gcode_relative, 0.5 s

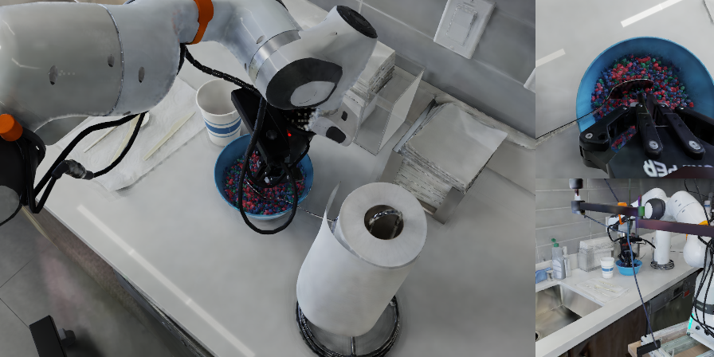R 653 3 41, -42 4 -91, 10 99 0, 12. Camera 417 -410 825, 27 44 -85, 86 -51 1

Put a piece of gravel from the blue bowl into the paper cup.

G91 G1 X2.5 Y-1.4 Z2.9 A-0.3 B-2.1 C-0.2 S23.0
